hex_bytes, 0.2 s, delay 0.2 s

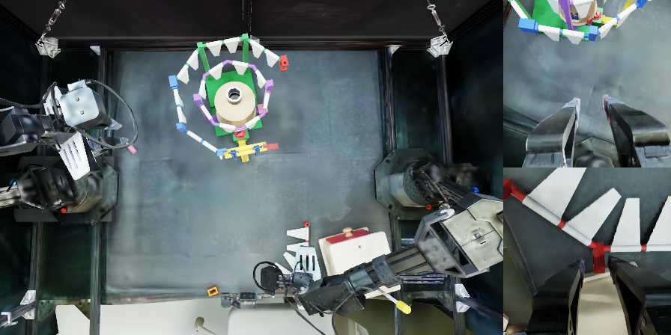R 174 819 -196, 17 98 8, 0 -8 100, 24. L -246 559 116, 49 85 19, 39 -2 -92, 23. Camera 857, 2 100 9, 100 -2 0

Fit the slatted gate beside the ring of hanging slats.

7FF8028078008008009B98008008008008008009CD
